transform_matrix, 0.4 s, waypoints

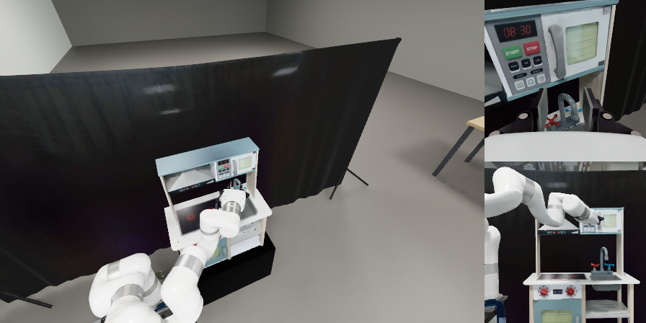R 488 182 310, 44 88 -18, 89 -46 -7, 42. Camera 233 -501 1063, 30 71 -64, 92 -40 0
matrix: 0.143 0.887 0.438 0.488 0.125 -0.456 0.881 0.182 0.982 -0.072 -0.176 0.310; gripper: 0.042

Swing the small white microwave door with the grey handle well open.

matrix: 0.002 0.939 0.343 0.522 -0.006 -0.343 0.939 0.249 1.000 -0.003 0.005 0.323; gripper: 0.040
